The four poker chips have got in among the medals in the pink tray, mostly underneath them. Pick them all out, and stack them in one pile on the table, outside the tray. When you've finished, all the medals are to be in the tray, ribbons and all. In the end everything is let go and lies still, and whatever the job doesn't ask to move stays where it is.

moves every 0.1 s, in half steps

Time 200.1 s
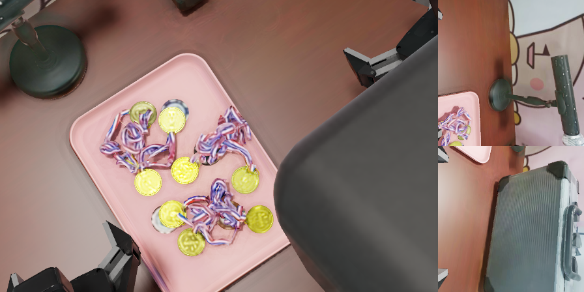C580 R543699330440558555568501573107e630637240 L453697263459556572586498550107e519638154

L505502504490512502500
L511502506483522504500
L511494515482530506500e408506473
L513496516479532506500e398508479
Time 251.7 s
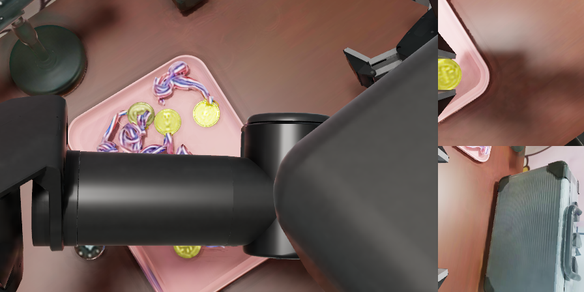C580 R543699330440558555568501573107e630637240 L515723271500600500499500400035e453626260

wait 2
L492498516500514500490
L481498529500526500490
L462498544502532504490
L456498547503534505490
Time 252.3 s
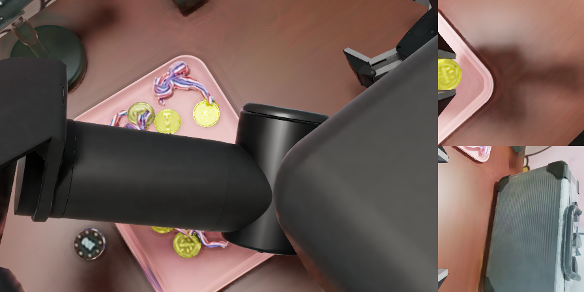C580 R543699330440558555568501573107e630637240 L513722276502600499481499402035e453616266

L457498550503536505490e492444516
L458498548502536504490e486458504
L458502541500534503490
L456502544500534503490
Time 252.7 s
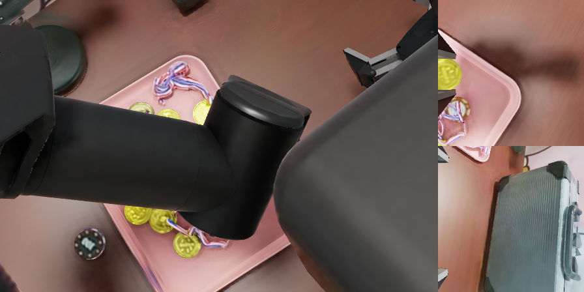C580 R543699330440558555568501573107e630637240 L508722284501600499456500410035e451608268

L464514538502526504490e491490495
L471524528502518504490e486520486
L486524504497506500490
L493522499
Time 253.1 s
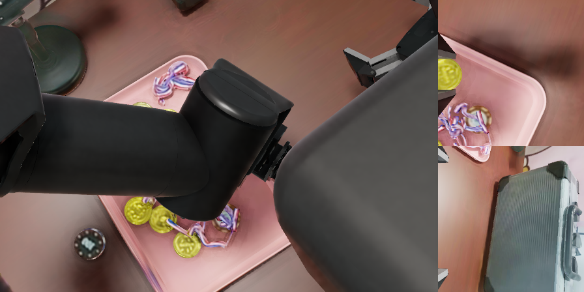C580 R543699330440558555568501573107e630637240 L504725289500600500446500416035e450608267

L496522499
L497524497e486542476
L498520499e481546469
L498520493
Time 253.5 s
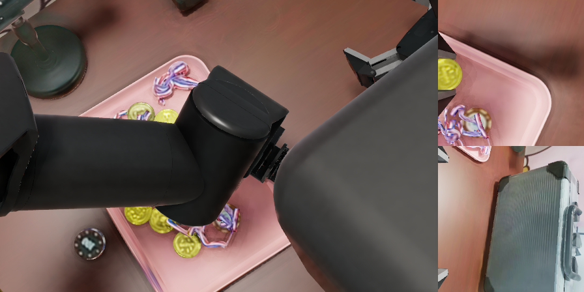C580 R543699330440558555568501573107e630637240 L503729289499600500446500416035e448614264

L500512497
L498510499e491526480
L499512502e488534474
L499516494
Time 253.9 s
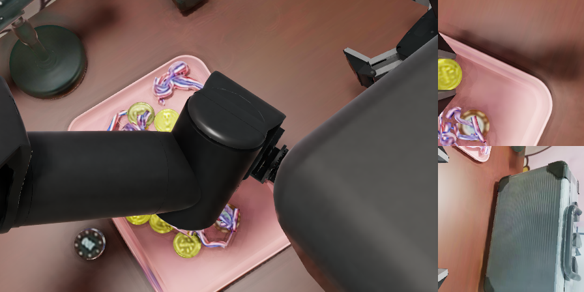C580 R543699330440558555568501573107e630637240 L503731289500600500446500416035e447618261

L500510497500500500514
L497504500500500500508
L497502500500500500505e491516482
L496502499e493516484
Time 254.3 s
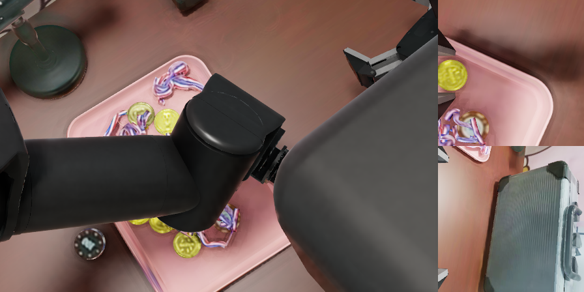C580 R543699330440558555568501573107e630637240 L503732289500600500445500416043e447620259

L498504496
hold
hold
hold
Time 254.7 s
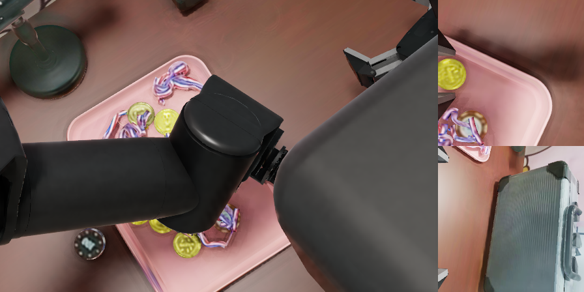C580 R543699330440558555568501573107e630637240 L503732289500600500446500416043e447621259

hold
hold
hold
hold
L500478500
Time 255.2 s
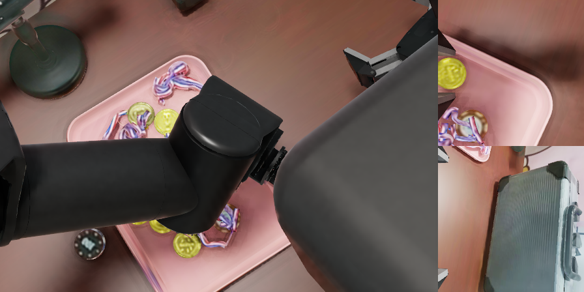C580 R543699330440558555568501573107e630637240 L503731289500600500446500416043e446621258

L500458500
L500448497500498500500
L498452493500494500500e474494478
L498470480501480498500e476518462
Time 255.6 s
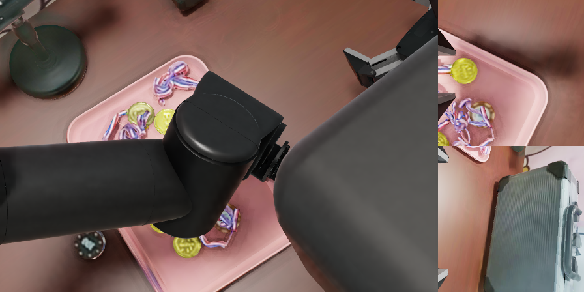C580 R543699330440558555568501573107e630637240 L502723288499600500450499414043e443619256

L501488464500466497500
L503498453498462499500
L504500451500462497500
L502500450500462497500
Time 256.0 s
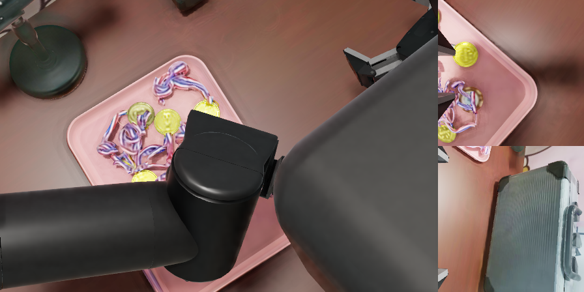C580 R543699330440558555568501573107e630637240 L501722280499600501475500403043e440625248

L502500450498462499500
L500500453497462497500
L498502455498462496500e499548442
L492502460500460497500e500546438
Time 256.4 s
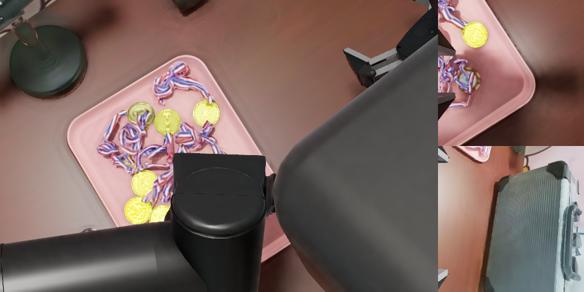C580 R543699330440558555568501573107e630637240 L499722273499600500502500400043e440633239

L492502460500460497500
L493500468500462497500
L492500472497462497500
L489500475498460499500
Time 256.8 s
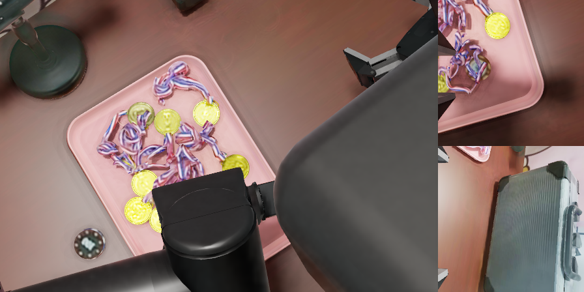C580 R543699330440558555568501573107e630637240 L495721268499600501529501404043e442642227

L486500476500460497500
L485508459496458499500e565576374
L482510456496454499500e574568382
L478510454494450498500e575556390
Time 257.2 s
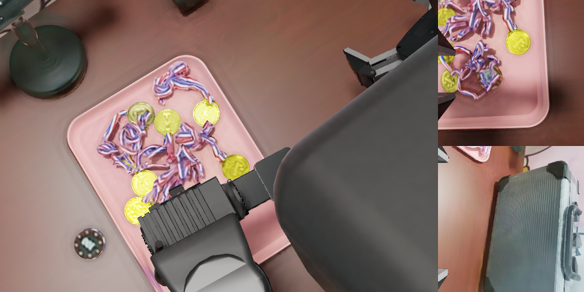C580 R543699330440558555568501573107e630637240 L491720266499600502553503415043e450652209

L482514456493454496500e570540412
L493510474495472496500
L498506483498480499500
L492500491500480500500
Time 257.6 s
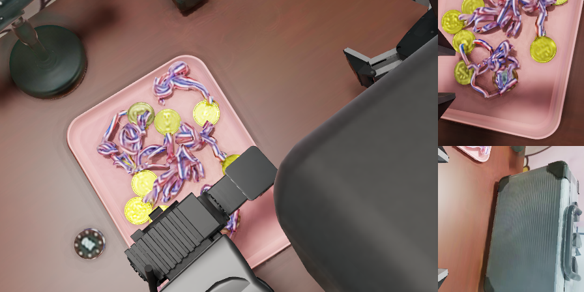C580 R543699330440558555568501573107e630637240 L488722261499600500569501428043e459657198

L493502489498480499500
L492502491500482497500
L495502491500482497500e536510472
L494500492501480498500e540512473
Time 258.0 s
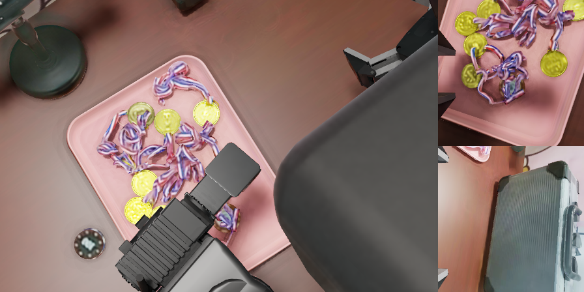C580 R543699330440558555568501573107e630637240 L485721260499600500578501437043e464659194

L498504490498482499500
L501502493498492499500
Le511502493
Le511502493
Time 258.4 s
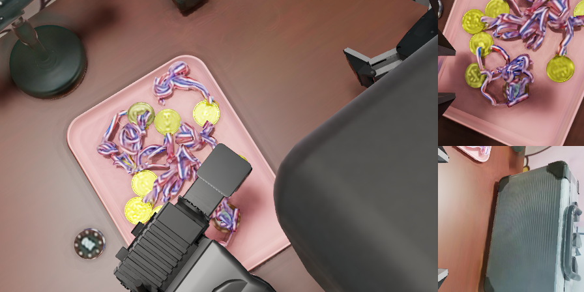C580 R543699330440558555568501573107e630637240 L485722258499600499581500441043e467660192

L505498504
L505498504
L503498503
hold
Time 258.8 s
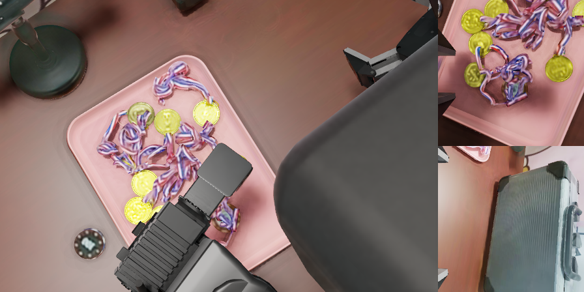C580 R543699330440558555568501573107e630637240 L485722259500600500581500441043e468660191

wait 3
L502520501
L500538500
L500552497e550508474
L501554496e563510471
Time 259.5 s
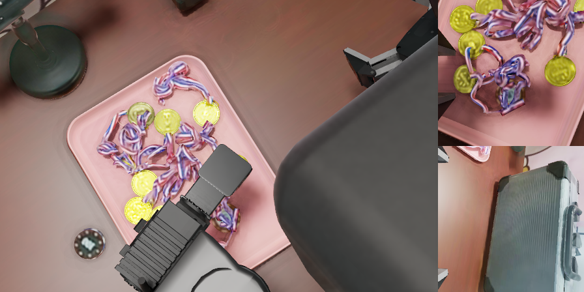C580 R543699330440558555568501573107e630637240 L485729260499600501580501441043e473661189

L506540489
L510520498
L510512510
L505506509500500500483e531506500
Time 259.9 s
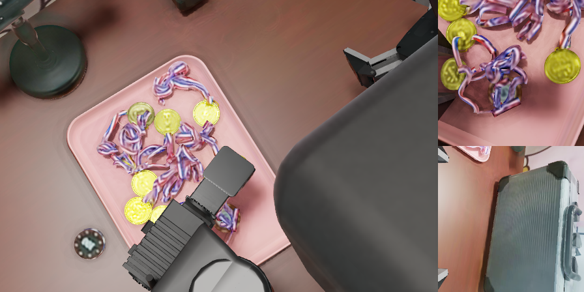C580 R543699330440558555568501573107e630637240 L486733261500600500581500441041e479662188

L502502504500500500483e525504495
L502504494498498499488
L501506493498500499492
L501504493498500499492
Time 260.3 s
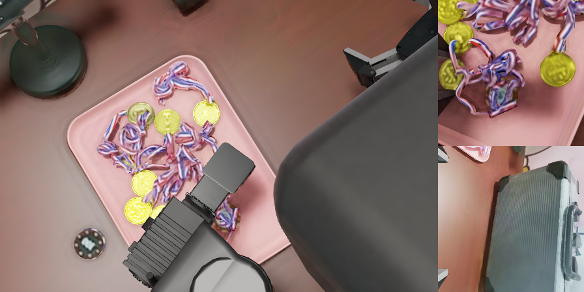C580 R543699330440558555568501573107e630637240 L486733261500600501581501442035e481662187

L501504493497500500492
L504496483
L509486474
L510480469
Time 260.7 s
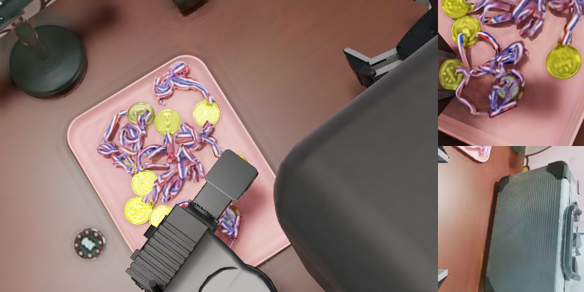C580 R543699330440558555568501573107e630637240 L487731258500600500581500442035e482662186

L510480469e525490461
L507488479e527494470
L507498488
hold
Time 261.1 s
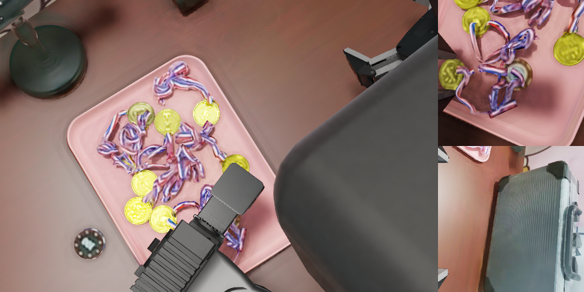C580 R543699330440558555568501573107e630637240 L489730254500600499581500442035e484661181

hold
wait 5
L489500491
L481500485
L477502481
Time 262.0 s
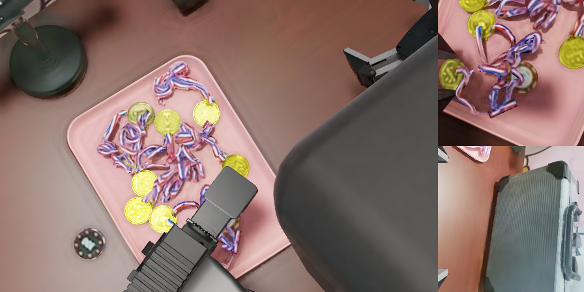C580 R543699330440558555568501573107e630637240 L486729253500600500581500442035e484660180

L483502483e511492478
L487502487e518494481
L493504486
L492504491500498500490
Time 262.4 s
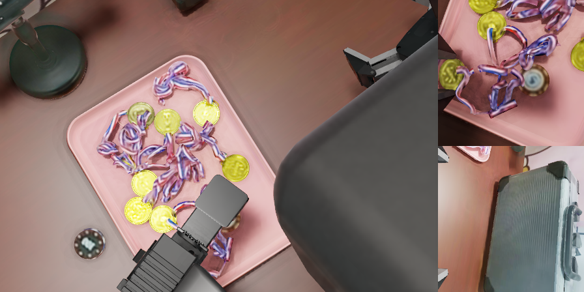C580 R543699330440558555568501573107e630637240 L484730251500600500581500442035e485659177

L489504491
L488506490
L492504491
L495502493500500500514
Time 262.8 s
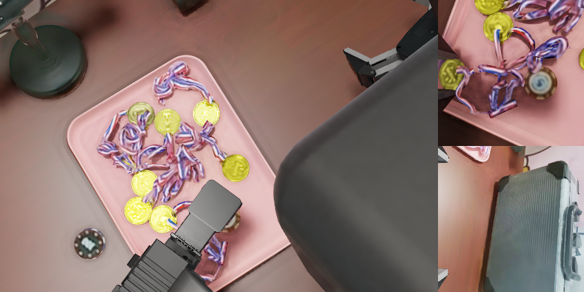C580 R543699330440558555568501573107e630637240 L483730250500600500582500442036e484658175

L497502497500500500512
L497502497500500500509
Le508500499
Le508500499
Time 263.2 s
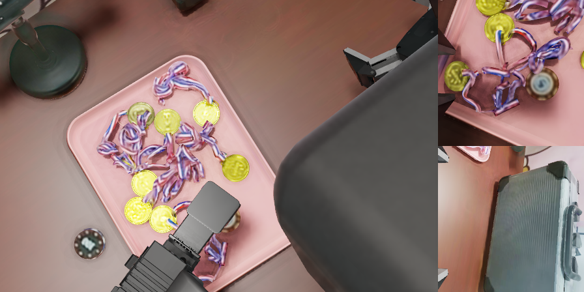C580 R543699330440558555568501573107e630637240 L482731250500600500582500442045e485658175

hold
hold
hold
L500480500
L500460500
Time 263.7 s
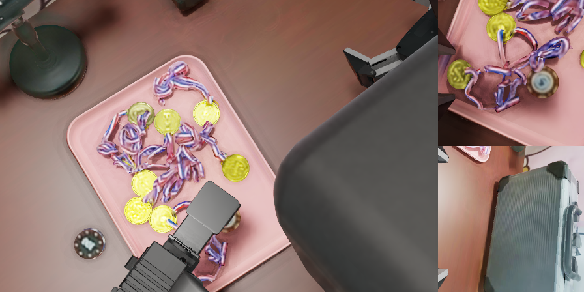C580 R543699330440558555568501573107e630637240 L482728249500600500582500442045e485658175

L505456509500504500500
L510460513500510500500
L523478529502524501500
L532492540502534501500
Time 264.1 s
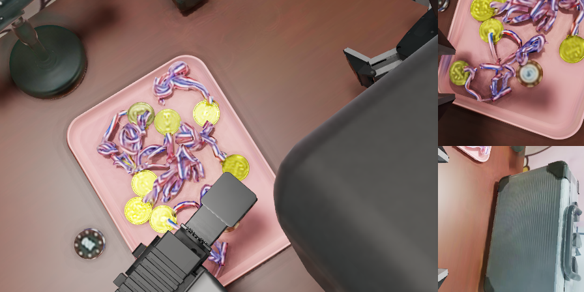C580 R543699330440558555568501573107e630637240 L486722253500600500575499433045e483659177

L538500542500536500500e504512527
L538500545502536501500e506512528
L540500543500536500500
L540500543500538500500
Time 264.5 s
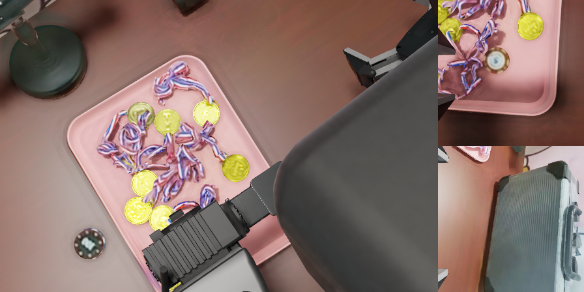C580 R543699330440558555568501573107e630637240 L494722261500600499555499416045e482661182

L535498542502536501500
L532498537502530501500
L524500528500522500500
L519500524500518500500
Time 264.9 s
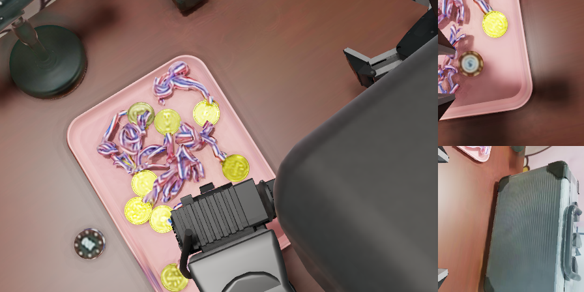C580 R543699330440558555568501573107e630637240 L500722267500600500538500407045e481663188

L515500520500516500500
L514500517500514500500
L511500515500512500500
L511500512500510500500
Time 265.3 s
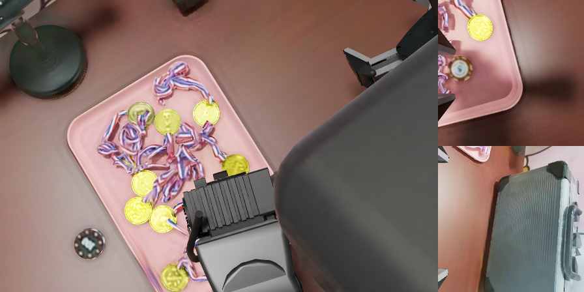C580 R543699330440558555568501573107e630637240 L503722270500600500529500404045e480663191

L506500508
L506500508500506500500
L508500509500508500500
L508500509500508500500
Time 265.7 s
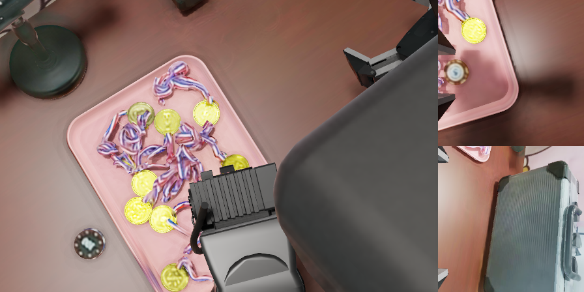C580 R543699330440558555568501573107e630637240 L504722272500600500525500403045e480663193

L506500505
hold
hold
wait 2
L496516502
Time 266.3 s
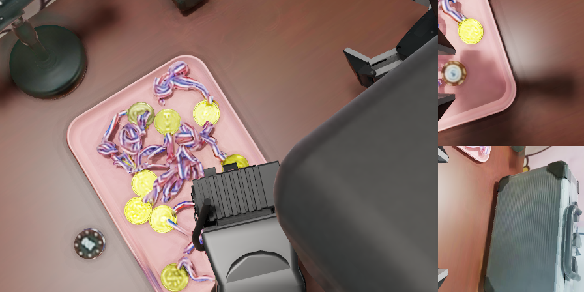C580 R543699330440558555568501573107e630637240 L505722272500600500523500403045e480664193

L493532502
L492546501
L496554499
L494544498
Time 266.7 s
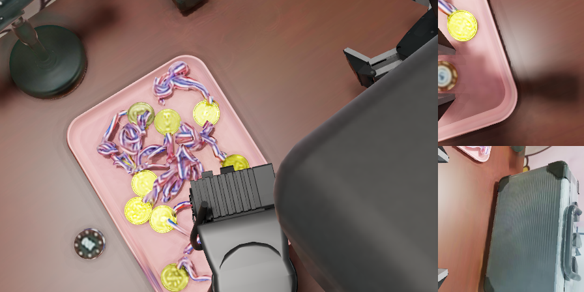C580 R543699330440558555568501573107e630637240 L504731272500600500523500403045e480664194

L491530495
L491514498502500501482
L494506498500500500482
L497502497499500502487
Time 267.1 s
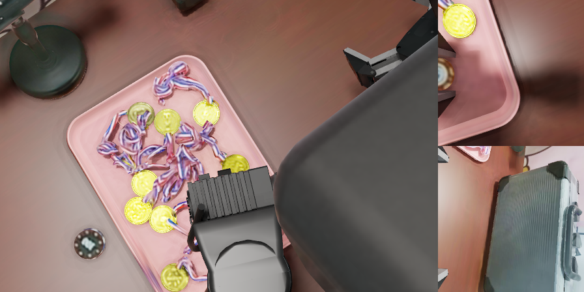C580 R543699330440558555568501573107e630637240 L503734272500600500523500403038e481664193

L497502497499500502490
L497502497500500500490
L500502497500500500490
L509492502
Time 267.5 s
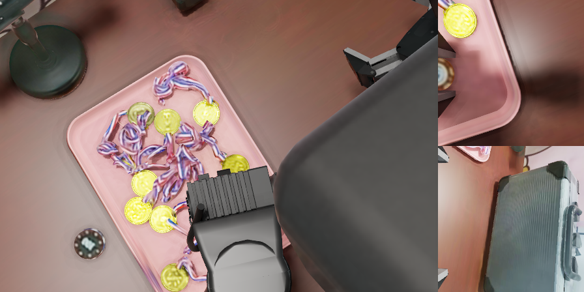C580 R543699330440558555568501573107e630637240 L503734272500600500523500403038e481664194

L516484506
L521464509
L517448511
L510448510
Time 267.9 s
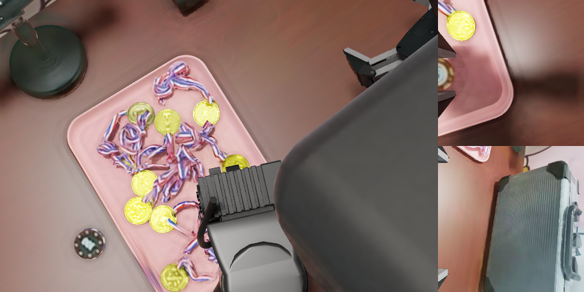C580 R543699330440558555568501573107e630637240 L505727273499600499523499403038e481664194

L506454508
L503472505
L502488504e489500507
Le491500505
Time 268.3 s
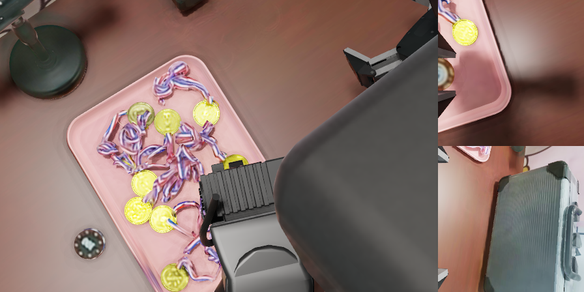C580 R543699330440558555568501573107e630637240 L506723273500600499523499403038e481664195

L499496502
hold
hold
hold
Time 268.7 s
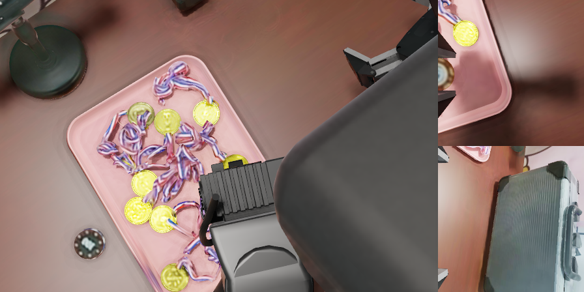C580 R543699330440558555568501573107e630637240 L506723273500600500523500403038e480664195

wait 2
L481500498
L462498492
L438498490502498501490
L431498490
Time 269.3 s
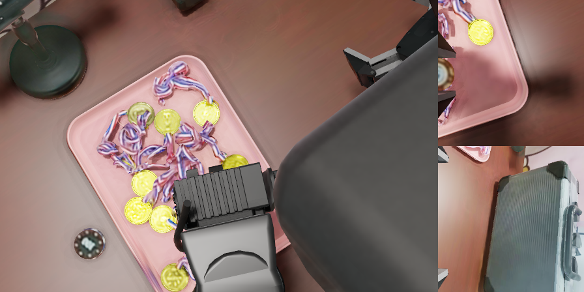C580 R543699330440558555568501573107e630637240 L499722271501600500523499403038e475662192

L426498489500496503490
L428496487
L429496488
L428498487
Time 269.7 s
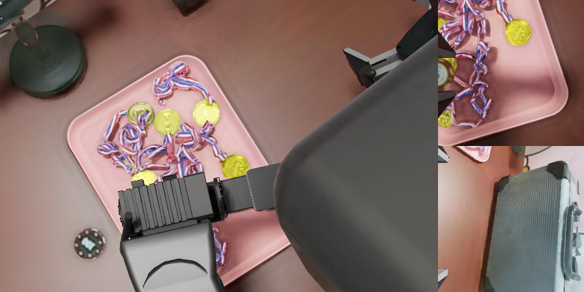C580 R543699330440558555568501573107e630637240 L485722269501600499524499403038e466658188

L426498489
L426496489502496501490
L426496489
L428496487e454468483
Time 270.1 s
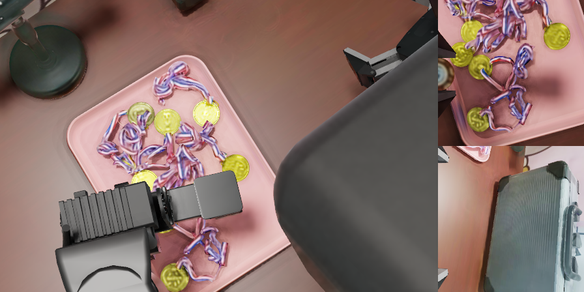C580 R543699330440558555568501573107e630637240 L472722266501600500525500403038e459653184

L429498486e455468486
L426496489
L452496492
L462512492
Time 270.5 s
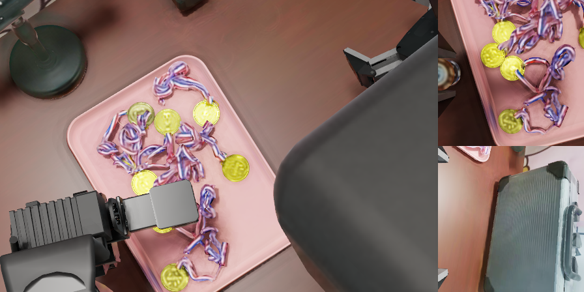C580 R543699330440558555568501573107e630637240 L462722264500600500525500403038e452648181

L468524495
L465526492499496502490
L478524495
L490524500
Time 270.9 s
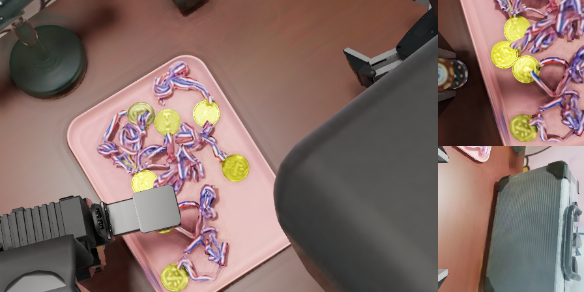C580 R543699330440558555568501573107e630637240 L457726263500600500526500404038e452648181

L497522500
L502518501
L502516501
L502510501
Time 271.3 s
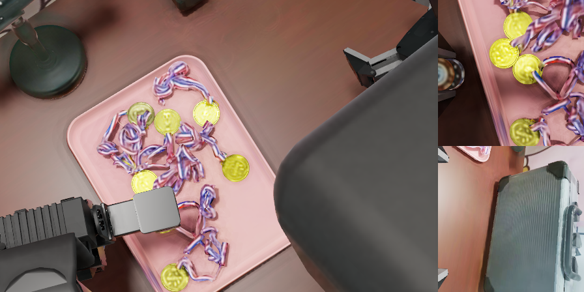C580 R543699330440558555568501573107e630637240 L457729263500600500527500404038e452648182

L500510500
L502514501
L502514501
L502510501500500500514
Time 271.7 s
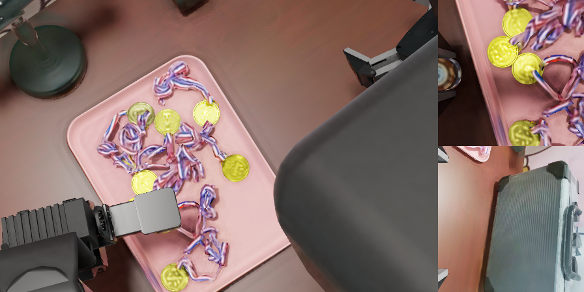C580 R543699330440558555568501573107e630637240 L457731263500600500527500404039e453649182

L499504502500500500511
L500502503500500500508
L500502503
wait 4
L498474499
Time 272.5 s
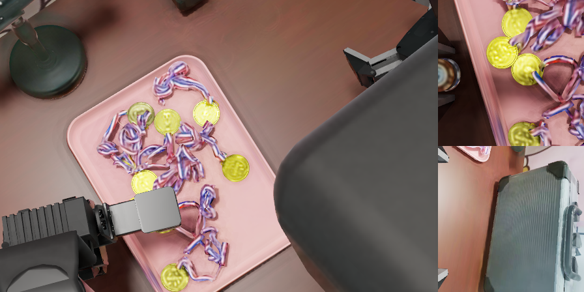C580 R543699330440558555568501573107e630637240 L457731263500600500527500404047e452648182

L498448499
L484422492
L471412481
L465422476
